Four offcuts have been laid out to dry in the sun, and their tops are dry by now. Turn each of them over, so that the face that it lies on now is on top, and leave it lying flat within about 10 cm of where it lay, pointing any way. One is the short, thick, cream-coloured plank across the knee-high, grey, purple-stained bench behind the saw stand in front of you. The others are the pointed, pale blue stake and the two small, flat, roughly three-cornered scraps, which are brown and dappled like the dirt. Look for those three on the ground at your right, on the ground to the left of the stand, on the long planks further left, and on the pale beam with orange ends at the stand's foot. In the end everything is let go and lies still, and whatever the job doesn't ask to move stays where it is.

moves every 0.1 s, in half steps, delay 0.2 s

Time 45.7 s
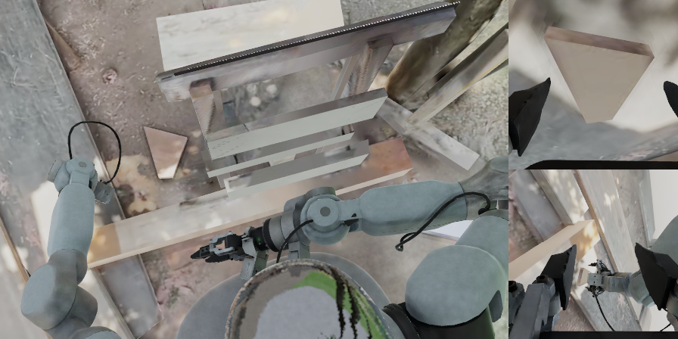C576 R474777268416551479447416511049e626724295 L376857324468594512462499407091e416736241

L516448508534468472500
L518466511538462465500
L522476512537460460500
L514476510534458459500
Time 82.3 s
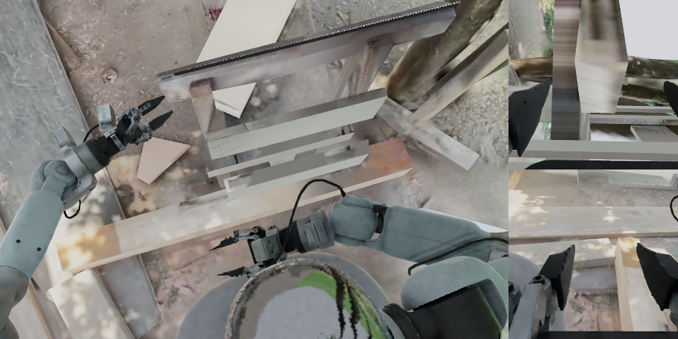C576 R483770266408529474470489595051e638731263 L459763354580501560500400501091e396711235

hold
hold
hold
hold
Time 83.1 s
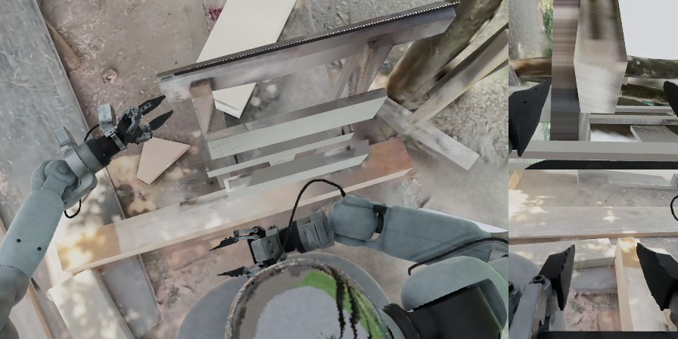C576 R483770266408529474470489595051e638731263 L459763354580500560500400500091e396711235

hold
hold
hold
hold
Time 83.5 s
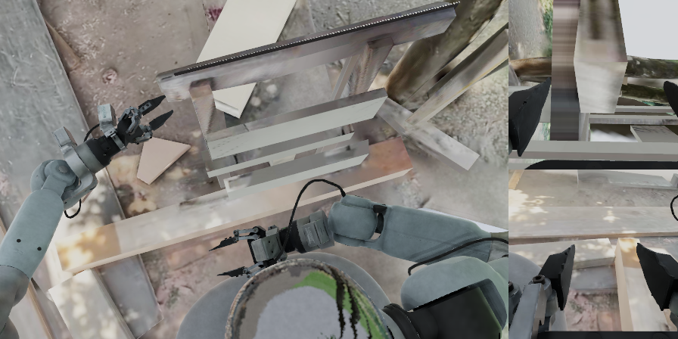C576 R483770266408529474470489595051e638731263 L459763354580500560500400500091e396711235

done
